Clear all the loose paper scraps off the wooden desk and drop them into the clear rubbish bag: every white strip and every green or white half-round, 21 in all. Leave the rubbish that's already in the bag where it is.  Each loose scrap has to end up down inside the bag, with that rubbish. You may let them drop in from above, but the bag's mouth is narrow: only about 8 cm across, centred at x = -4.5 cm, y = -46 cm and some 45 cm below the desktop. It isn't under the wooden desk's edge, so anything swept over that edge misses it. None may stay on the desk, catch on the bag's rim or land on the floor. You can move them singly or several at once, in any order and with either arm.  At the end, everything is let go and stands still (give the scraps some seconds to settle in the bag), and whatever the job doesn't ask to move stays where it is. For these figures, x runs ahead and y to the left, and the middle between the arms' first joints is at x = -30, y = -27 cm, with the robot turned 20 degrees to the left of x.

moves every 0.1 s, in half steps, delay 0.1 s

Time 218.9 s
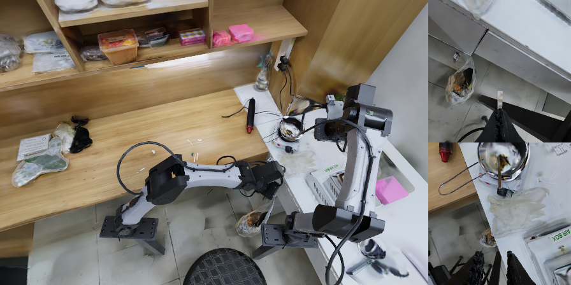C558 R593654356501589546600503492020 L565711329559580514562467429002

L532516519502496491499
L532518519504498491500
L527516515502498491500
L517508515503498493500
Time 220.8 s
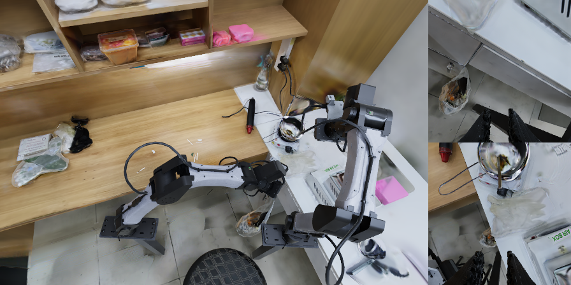C558 R593654356501589546600503492020 L570712331563576516561464430016

L496506499
L496506499
L496506499
L496504499
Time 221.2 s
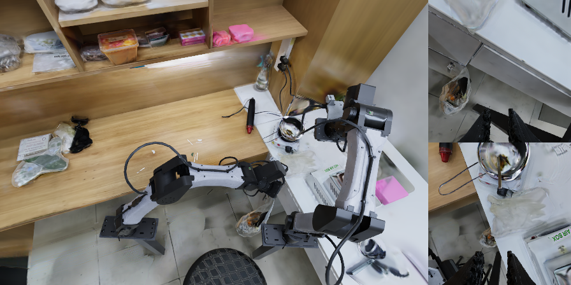C558 R593654356501589546600503492020 L569712331562577516562465430016

L498504498
hold
L491506516498496502500
L468512559491482508500
L434524618482460515500
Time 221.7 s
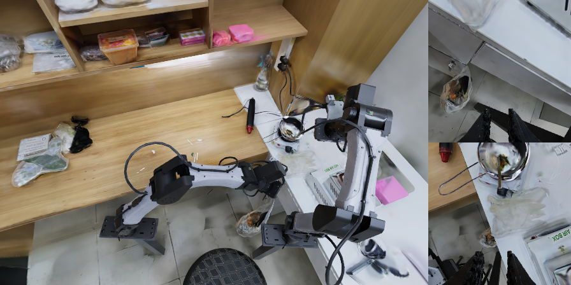C558 R593654356501589546600503492020 L568713332561578516563465430016

L388534685474436523500
L338540727465414529500
L371530660471434521500
L341532645464426523500
